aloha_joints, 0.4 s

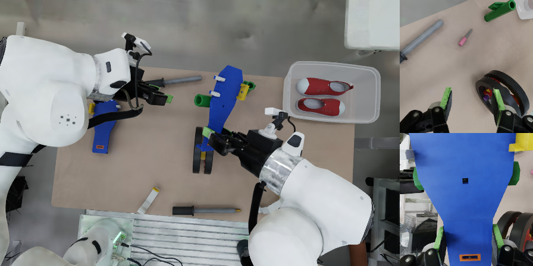R joints 38 -16 -1 -134 58 160 -5, 482 -25 291, 41 69 -60, 12 -69 -72, 59. L joints -28 2 12 -107 -37 120 28, 579 129 245, 7 -58 -81, -46 -74 49, 52. Camera 448 11 819, 5 0 -100, 8 -100 0
[-0.482, 0.035, 0.211, -1.869, -0.641, 2.103, 0.497, 0.62, 0.660, -0.286, -0.012, -2.340, 1.015, 2.792, -0.089, 0.70]

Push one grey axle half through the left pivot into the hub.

[-0.435, 0.087, 0.236, -1.902, -0.725, 2.141, 0.840, 0.62, 0.543, -0.252, 0.145, -2.312, 0.672, 2.837, 0.236, 0.22]
